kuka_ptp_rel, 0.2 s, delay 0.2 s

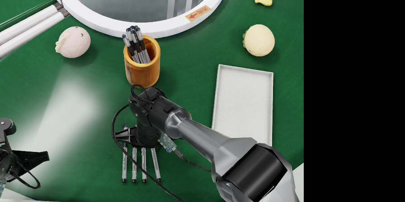R joints 41 124 -90 2 62 38, 301 -17 15, -4 -1 -100, -5 100 -1, 40. L joints -14 75 -36 13 46 -38, 227 286 76, 23 12 -97, -30 95 5, 9. Camera 7 -9 850, 45 -1 -89, 0 -100 2

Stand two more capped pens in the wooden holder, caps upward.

R: PTP_REL {A1 0.17, A2 0.16, A3 -0.29, A4 -0.26, A5 0.28, A6 0.32}
R: GRIP(30.6)
L: GRIP(9.0)
